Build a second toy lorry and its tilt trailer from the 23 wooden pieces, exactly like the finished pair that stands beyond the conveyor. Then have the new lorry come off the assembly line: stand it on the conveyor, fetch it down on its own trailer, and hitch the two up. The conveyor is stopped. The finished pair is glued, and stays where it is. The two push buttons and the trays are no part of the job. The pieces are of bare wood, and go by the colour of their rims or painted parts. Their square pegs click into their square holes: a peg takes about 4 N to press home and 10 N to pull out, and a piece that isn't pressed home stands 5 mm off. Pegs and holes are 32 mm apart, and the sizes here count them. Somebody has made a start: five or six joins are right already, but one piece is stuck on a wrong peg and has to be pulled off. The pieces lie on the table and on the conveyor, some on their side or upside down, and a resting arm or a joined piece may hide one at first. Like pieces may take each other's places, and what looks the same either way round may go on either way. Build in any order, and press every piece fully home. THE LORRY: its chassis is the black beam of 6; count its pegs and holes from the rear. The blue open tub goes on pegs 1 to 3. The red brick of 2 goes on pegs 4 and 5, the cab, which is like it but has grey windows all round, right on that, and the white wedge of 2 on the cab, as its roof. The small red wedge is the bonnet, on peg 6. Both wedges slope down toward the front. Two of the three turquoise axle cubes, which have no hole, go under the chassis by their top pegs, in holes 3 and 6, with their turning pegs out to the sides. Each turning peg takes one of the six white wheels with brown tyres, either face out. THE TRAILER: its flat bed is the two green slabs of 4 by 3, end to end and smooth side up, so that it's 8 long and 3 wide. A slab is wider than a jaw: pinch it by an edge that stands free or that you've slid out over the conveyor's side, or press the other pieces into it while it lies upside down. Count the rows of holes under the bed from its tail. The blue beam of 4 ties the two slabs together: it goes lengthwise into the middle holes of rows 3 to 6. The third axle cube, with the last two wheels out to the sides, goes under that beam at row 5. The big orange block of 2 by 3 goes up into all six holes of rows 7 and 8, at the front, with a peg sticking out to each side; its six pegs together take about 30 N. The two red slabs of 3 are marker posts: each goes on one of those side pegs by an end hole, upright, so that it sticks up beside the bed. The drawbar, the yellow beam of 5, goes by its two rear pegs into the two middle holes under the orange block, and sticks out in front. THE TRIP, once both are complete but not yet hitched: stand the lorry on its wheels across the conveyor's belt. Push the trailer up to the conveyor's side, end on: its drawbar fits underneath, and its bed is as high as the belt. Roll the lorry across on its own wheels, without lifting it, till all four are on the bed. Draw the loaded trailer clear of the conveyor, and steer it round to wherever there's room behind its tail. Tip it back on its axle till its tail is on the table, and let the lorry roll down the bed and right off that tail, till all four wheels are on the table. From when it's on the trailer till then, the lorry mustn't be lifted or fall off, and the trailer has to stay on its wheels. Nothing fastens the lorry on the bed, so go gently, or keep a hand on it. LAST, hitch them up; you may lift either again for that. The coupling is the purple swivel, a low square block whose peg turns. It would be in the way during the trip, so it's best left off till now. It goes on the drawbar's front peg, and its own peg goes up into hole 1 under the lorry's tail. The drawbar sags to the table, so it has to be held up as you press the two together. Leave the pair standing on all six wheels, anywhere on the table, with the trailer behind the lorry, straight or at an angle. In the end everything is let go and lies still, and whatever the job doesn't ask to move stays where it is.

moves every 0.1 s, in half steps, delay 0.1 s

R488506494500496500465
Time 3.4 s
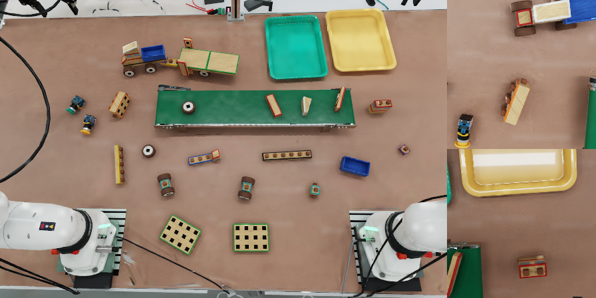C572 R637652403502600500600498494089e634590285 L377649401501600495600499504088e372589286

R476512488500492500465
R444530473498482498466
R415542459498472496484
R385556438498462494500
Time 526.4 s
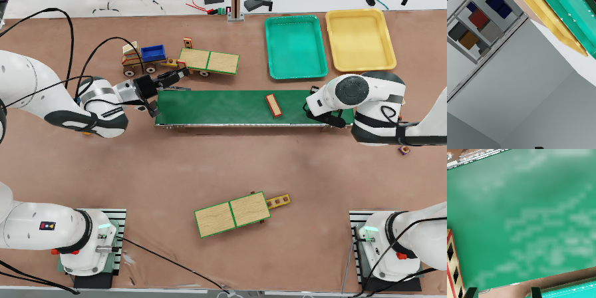C572 R584720372516588544406500535038e625586273 L462694385591500541471571564043e378594295

R502478508508500500500
R504478508508500500500
R504478508506500500500
R504480508
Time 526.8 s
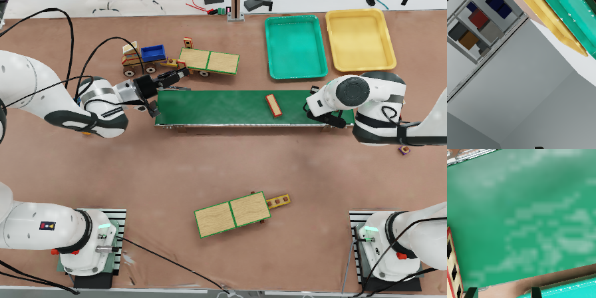C572 R584720373516588545406499534038e625586273 L462694385591500541471571564043e378594295

R504484506
R506490502
R506496500
R508502498
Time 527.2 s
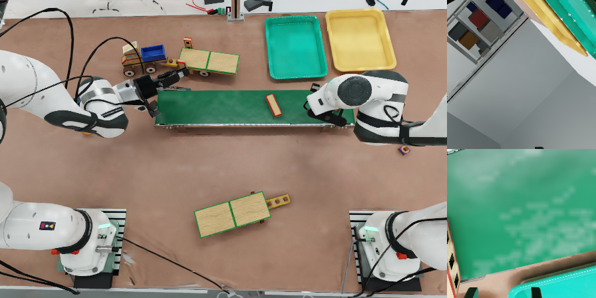C572 R584717374515587547406498534038e626586271 L462694385591500541471571564043e378594295

R508504498
R506504500
R504502500
hold
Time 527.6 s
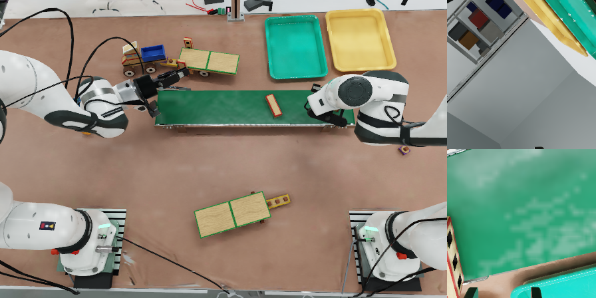C572 R585717373516587547406498534038e626586271 L462694385591500541471571564043e378594295

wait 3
R504504498
R508506496
R522516488
R532526480
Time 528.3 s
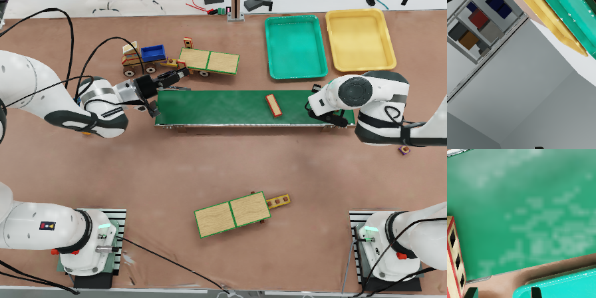C572 R586718373516587547406499534038e626586271 L462694385591500541471571564043e378594295

R544536473
R550542465
R548544465
R546544469
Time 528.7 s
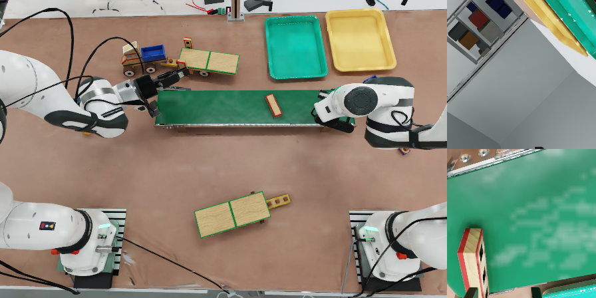C572 R593723370518586547406501534038e627586271 L462694385591500541471571564043e378594295

R534542480
R524542490
R512542504
R502546512
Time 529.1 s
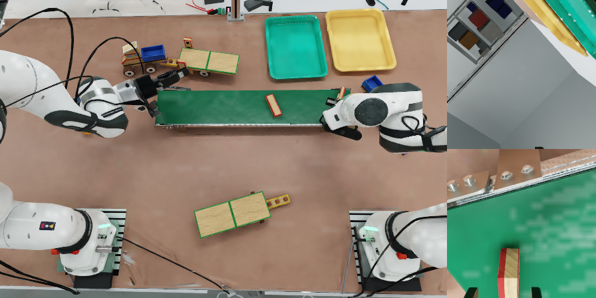C572 R600727367517586548406500534038e628586272 L462694385591500541471571564043e378594295

R496546514
R492544518
R490538520
R488532522
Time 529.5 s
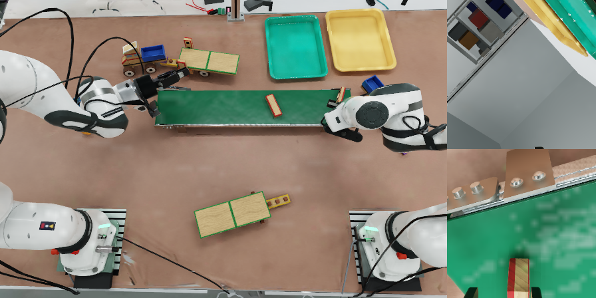C572 R601730366517586548406500534038e628587275 L462694385591500541471571564043e378594295

R488528518
R490524516
R490522514
R490522514
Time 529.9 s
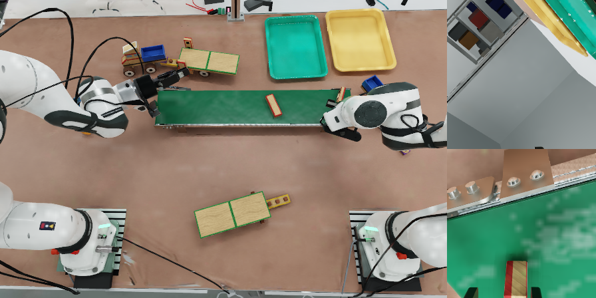C572 R601731367518586548406500534038e627587277 L462694385591500541471571564043e378594295

R490520512
R492520512
R494518508
R496510506
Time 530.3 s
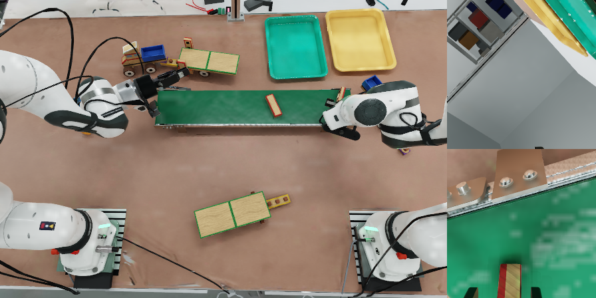C572 R600733369516587547406499534038e626588279 L462694385591500541471571564043e378594295

R498504502
hold
R500492498
R500492496
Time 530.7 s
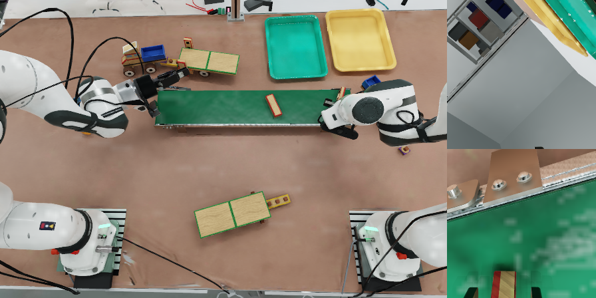C572 R600735369516587546406499534038e625589282 L462694385591500541471571564043e378594295

R500492496
R500492496
R500492496
R500492496
R500492496
R500492496
R500492496502498498462 L500486498502500500510
R502494496502498498462 L502472496502502502510
R502496494500500498464 L508436486506506504509
R502498494500500498481 L514402474512512508500
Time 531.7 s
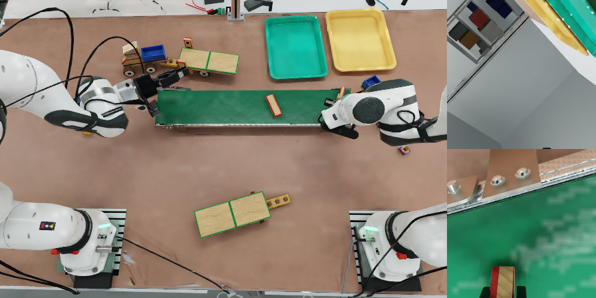C572 R600734370515587547406499534018e626589281 L462693386591500541471570565053e378593294

R502500496500500498484 L529370446522522518500
R502498498500500498484 L539350423528532526500
R500490500500500498484 L549354399538540535500
R500482502 L556368385545544541500
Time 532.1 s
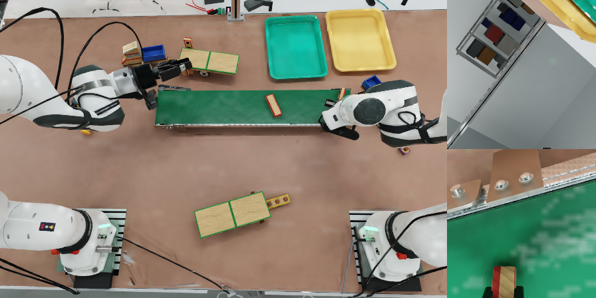C572 R600734369515587547406499534016e626588280 L468676381595501531475560576053e378589283

R500460500 L560398377551548545500
R500442500 L562422375553550547500
R496422494496504498490 L562446379553550547500
R492412488494506498490 L562460383555550547500
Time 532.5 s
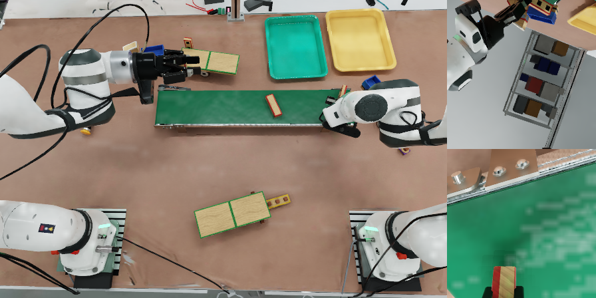C572 R600729370516587546406499534016e627587276 L479659364599516507488532594053e378585264

R472416474486518498490 L562474387555550547500
R453424459476526500490 L562482389557552547500
R425442445464540500490 L561492391559552545500
R403456439454550499490 L561500393559552545500
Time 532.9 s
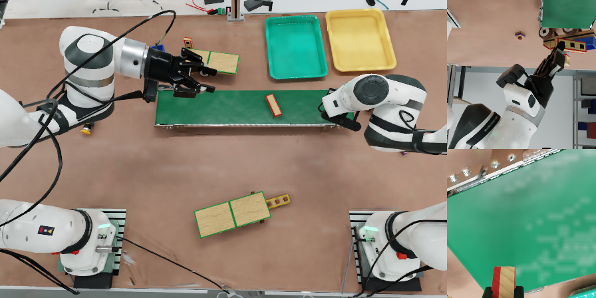C572 R596717365521590537411503545016e631585265 L490654346592538488511504599053e379584255

R387464444448556499490 L561510395559552545500
R375472452444558501490 L559516397559552545500
R371484460440560501490 L559526399559552543500
R366496466438564501490 L557534401559550543500
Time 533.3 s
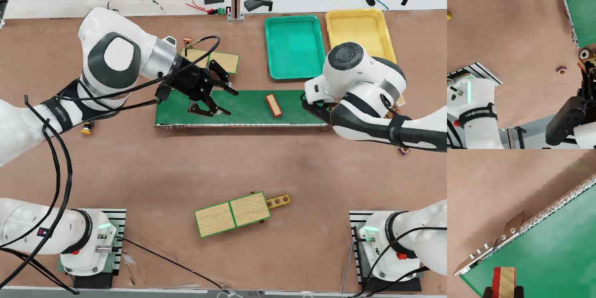C572 R583707351527596506428516568016e628585264 L502655328576561479541480589053e381585250

R364504470438566499490 L555554405557548543500
R358506470438568497490 L555570411555548543500
R356502468438568497490 L549584427546542537500
R354498464438568497490 L547594445538536531500
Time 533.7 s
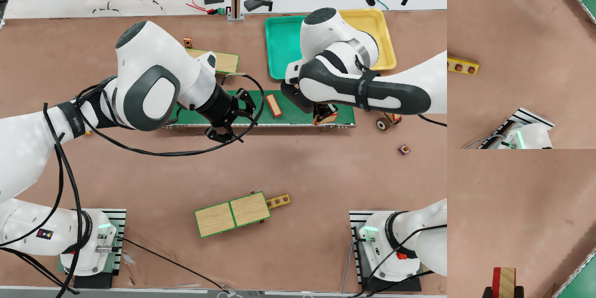C572 R567702341522592468454538580016e618588276 L511662311555582484568467566053e383585248

R354494464440568499490 L532584472524524520500
R358492464440568499490 L522572490512516512500
R362488466440568501490 L510548506504508508500
R366486466438568501490 L500530514502504506500
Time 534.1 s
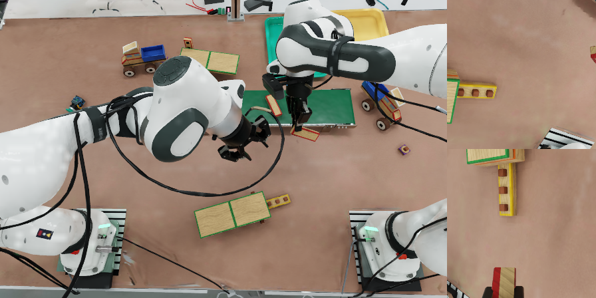C572 R548698330506578437482562576016e609595287 L516672304545589490579466551053e386586252

R368486466438568501490 L498518512
R368486464438568501490 L498510510
R378488468444562501490 L496508510
R388492470448558499490 L496508508
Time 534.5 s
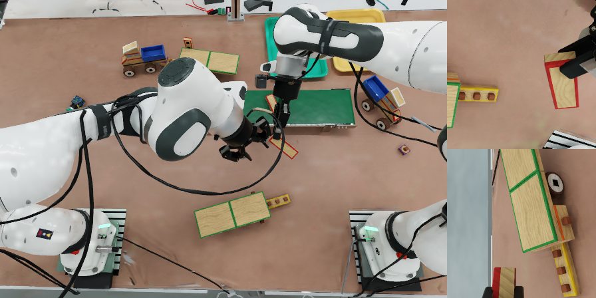C572 R530693322480556420505583556016e606599293 L517674304545589489579466550053e387586254

R416498479460544499490 L498508508
R436504489470534500490 L498508506
R456510503484524502490 L500504504
R468514514490518502490 L500502504
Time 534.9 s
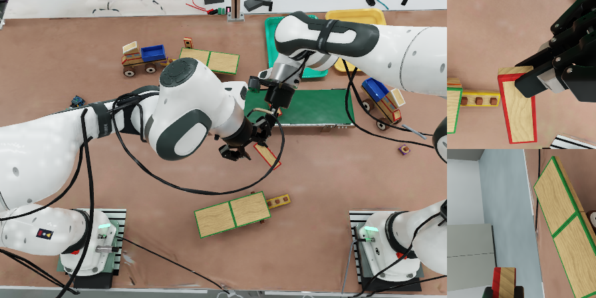C572 R519690315465540416515591538016e605600295 L516675305543590490580467550053e387586255

R476514520494512502490
R478514522496512502490
R478514522496510502490
R478514520496510502490
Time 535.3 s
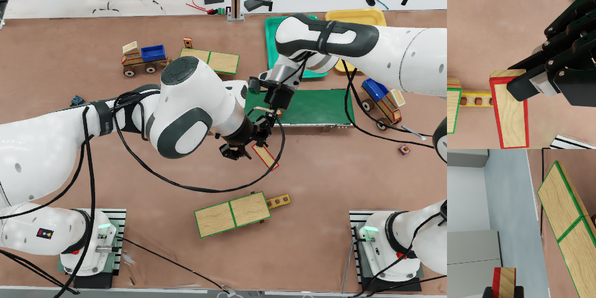C572 R518690315463539416516592535016e605600295 L517675306543590490580467550053e387586256

R482514518496508502490
R488514512
R492512508
R494506504
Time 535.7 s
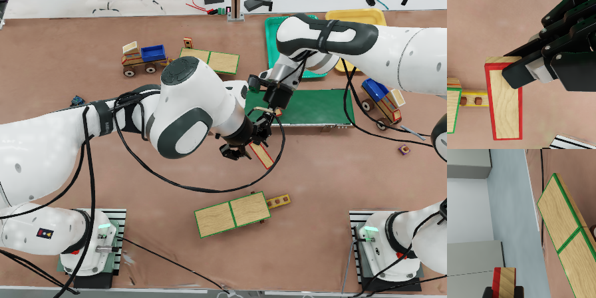C572 R516692317459537417517593533016e605600296 L517675306543590490580467550053e387586256

R496500504
R496496504
R498494504
R500496502
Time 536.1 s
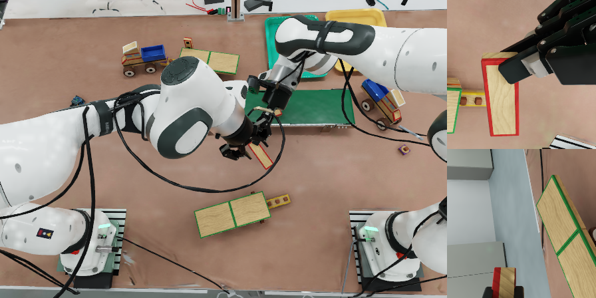C572 R516692317458537417517593533016e605601297 L517675306543590490580467550053e387586256

hold
R504500498
R504502498
R504502498
R504502498
R504502498
R504500498
R504500498
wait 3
L500506498
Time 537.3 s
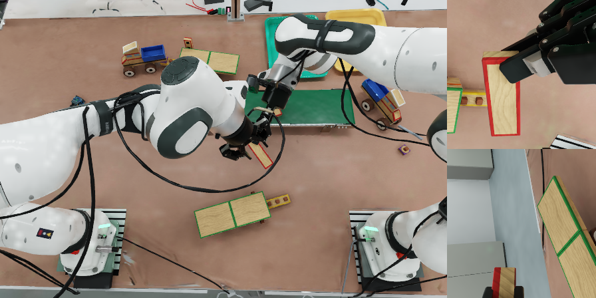C572 R515692317459537417517593533016e605601297 L517676306543590489580467550053e388586256

L504512498
L510528494
L518544492498500500500
L528564490
L538578491
L542580491494502498500
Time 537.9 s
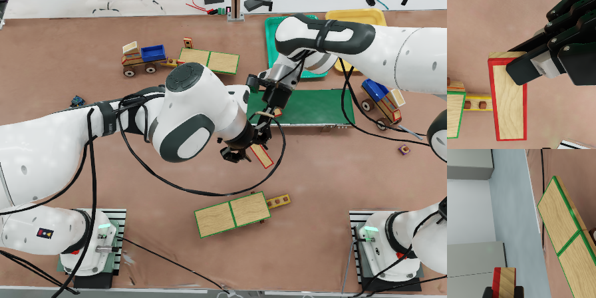C572 R516692318459537417517593533016e605601297 L517679305541591491581468550053e388586258

L544578489494502496500
L544566489492502496500
L542556485494502494500
L538544483494500494500
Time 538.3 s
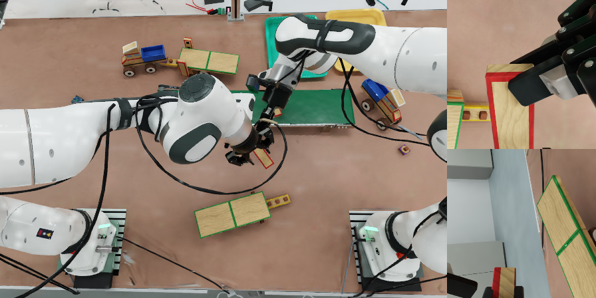C572 R516692318459537417517593533016e605601297 L520689305540591491581470550053e391587267

L536532482496500494500
L530524486496500494500
L526518488496500494500
L524516490496500494500
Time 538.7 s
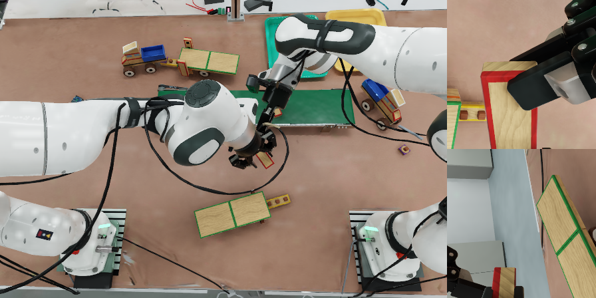C572 R516692318459537417517593533016e605601297 L522692304540591490581470550053e392588272

L522514492
L522514492
L522514492
L522514490
L520514490
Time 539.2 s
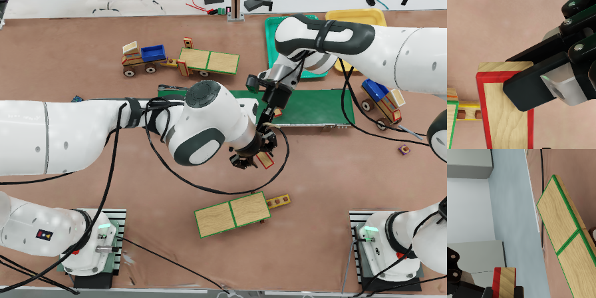C572 R516692317459537417517593533016e605601297 L523693304541591490581469550053e393589273

L514510494
L508504498
L504498502
L502494504
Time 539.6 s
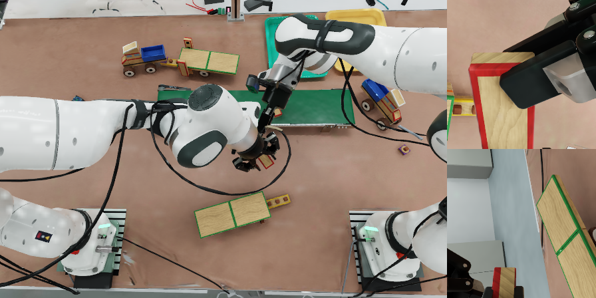C572 R516692318459537417517593533016e605601297 L525695302542590488580469551053e394590276

L500492502
L498496500
L496498498
L494500498
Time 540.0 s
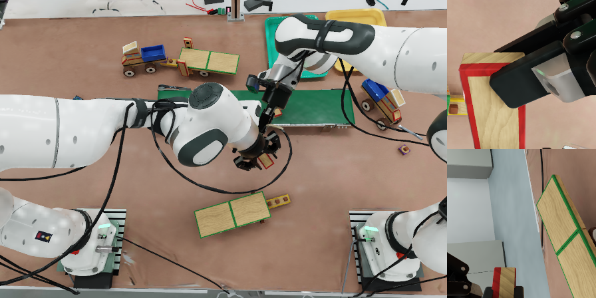C572 R516692317459537417517593533016e605601297 L525694303543589488580468551053e394590276

L494500498
L494500500
L494500500
L494500500
L494500500502500502460
L494500500502500502460
L494500500502500502460
L494498500500500502466
